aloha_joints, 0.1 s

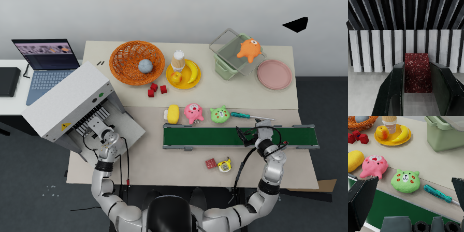R joints -29 -67 -27 4 39 57 46, 351 -293 226, 84 34 -43, 38 -93 -1, 82. L joints -49 53 -18 14 -85 29 72, 384 342 113, 57 65 -50, 74 -67 -2, 25. Camera 79 -5 1034, 36 0 -93, 0 -100 0
[-0.855, 0.925, -0.309, 0.236, -1.480, 0.514, 1.256, 0.31, -0.500, -1.173, -0.469, 0.071, 0.674, 0.998, 0.807, 1.00]

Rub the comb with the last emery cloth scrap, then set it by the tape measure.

[-0.846, 0.936, -0.296, 0.215, -1.499, 0.522, 1.265, 0.00, -0.500, -1.173, -0.469, 0.071, 0.674, 0.998, 0.807, 1.00]
